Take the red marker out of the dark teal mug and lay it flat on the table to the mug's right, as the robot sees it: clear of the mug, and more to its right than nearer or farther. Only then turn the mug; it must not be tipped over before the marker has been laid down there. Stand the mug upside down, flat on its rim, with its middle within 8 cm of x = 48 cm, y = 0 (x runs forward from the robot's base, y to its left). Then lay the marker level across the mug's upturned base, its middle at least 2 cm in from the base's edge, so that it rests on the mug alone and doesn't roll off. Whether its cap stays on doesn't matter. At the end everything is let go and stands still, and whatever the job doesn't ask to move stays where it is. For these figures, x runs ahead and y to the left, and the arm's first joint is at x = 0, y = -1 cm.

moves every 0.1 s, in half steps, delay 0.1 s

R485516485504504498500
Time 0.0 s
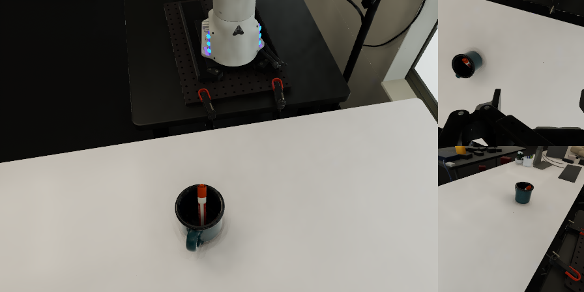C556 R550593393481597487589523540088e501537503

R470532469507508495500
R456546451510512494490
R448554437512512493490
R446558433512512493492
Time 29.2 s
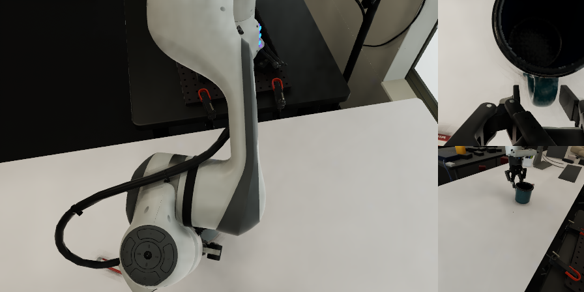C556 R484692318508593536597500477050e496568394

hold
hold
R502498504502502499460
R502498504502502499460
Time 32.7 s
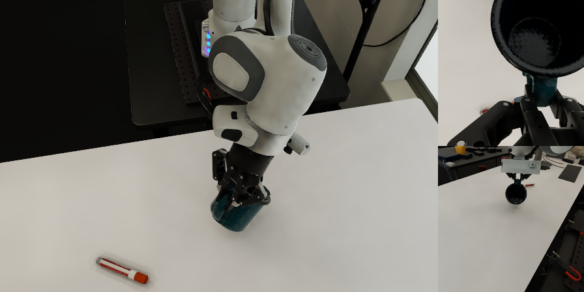C556 R502674333462588472562503422023e516535428

R553468539472528531490
R552470537474526532490
R551476535475526534490
R550482531479526537490
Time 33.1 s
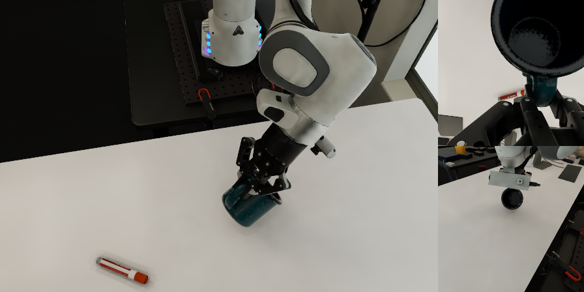C556 R511672339443576470548501412023e523535430

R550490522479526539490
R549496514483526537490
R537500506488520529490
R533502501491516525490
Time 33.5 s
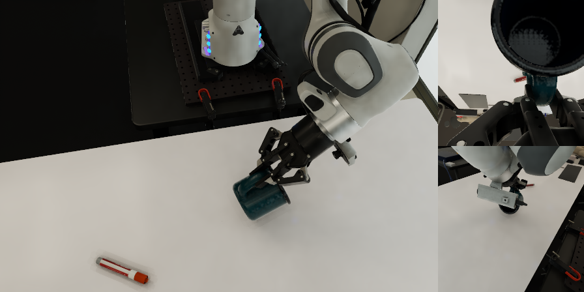C556 R519670343426561471536499407017e532538429

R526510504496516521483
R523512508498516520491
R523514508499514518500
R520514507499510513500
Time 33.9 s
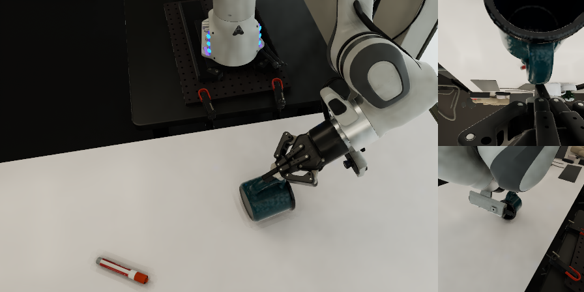C556 R522670343418552475528499404000e540542426

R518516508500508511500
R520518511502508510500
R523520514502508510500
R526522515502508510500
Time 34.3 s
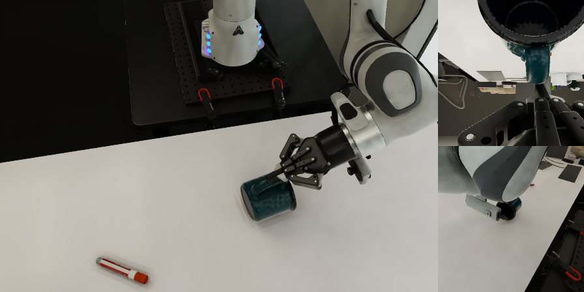C556 R523670343414546477525498403000e544545424

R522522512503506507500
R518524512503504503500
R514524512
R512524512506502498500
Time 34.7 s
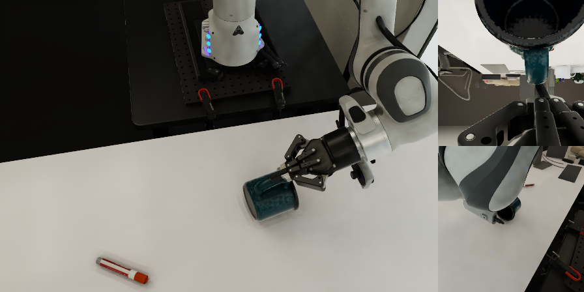C556 R525670343411541479522498403000e547548423

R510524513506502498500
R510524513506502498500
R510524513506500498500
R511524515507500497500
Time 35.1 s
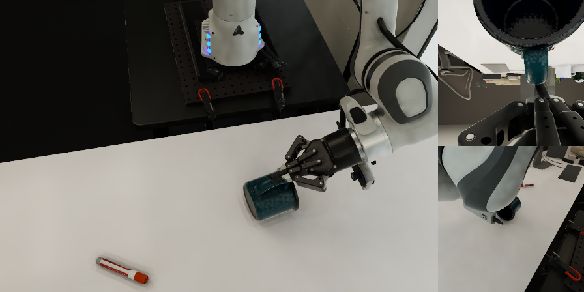C556 R525670343411541479522498402000e548549423

R509524516507500497500
R509524516507500497500
R509524516507500497500
R509524516507500497500
R509524516507500497500
R511524515507500495500
R511522506507500495514
R513520499507500495512
R515520489512498497523
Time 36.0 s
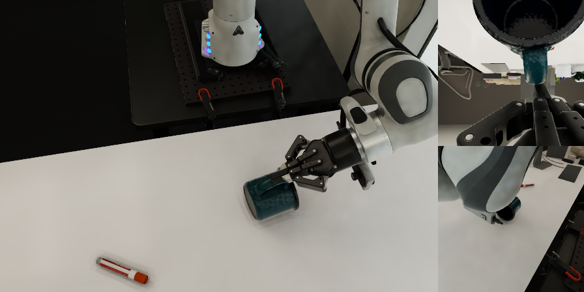C556 R526670343411541479522498402011e548549422

R515522485517496499514
R514522486517496499512
R512524486522494500517
R510524487527490502513
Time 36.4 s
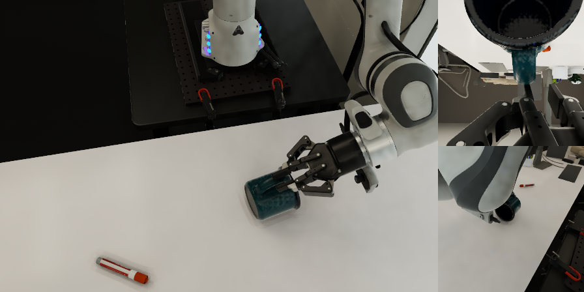C556 R527670340411541479524503403027e549550421

R508526488531488502510
R510526492538484504500
R509528496545482505500
R508528499551480507500
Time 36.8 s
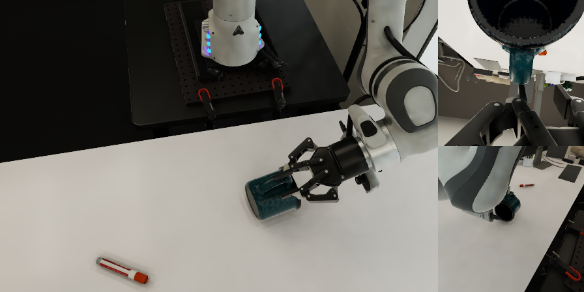C556 R528671338411541479530518406037e549552420

R507528501553478508500
R505526502539484505500
R503524503527490502500
R502522504515494500500
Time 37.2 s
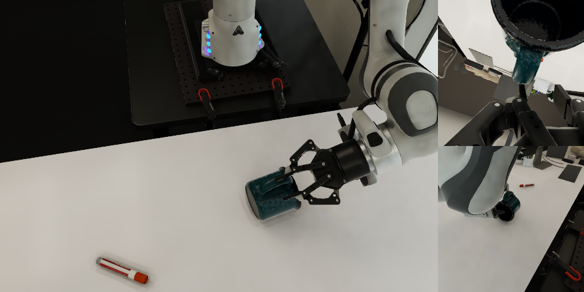C556 R529672338411541480536536414037e550553419

R502520504510496498500
R502520504507498497500
R502520504507498497500
R502520504507498497500
R502520504507498497500
R502520504507498497500
R502520504507498497500
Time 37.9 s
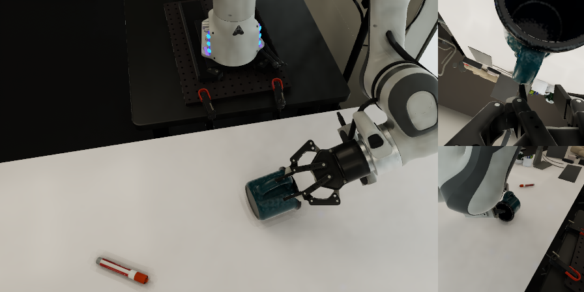C556 R529672338411541480537538415037e550553419

R502520504507498497500
R500520504506498498500
R500520504
R501506502513494499500
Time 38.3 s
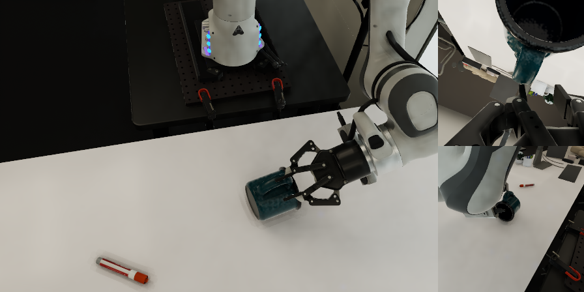C556 R529672338411542480537538415037e549553418

R503492501522490502500
R503494501529486503500
R502494499532486504500
R498494510523490503500
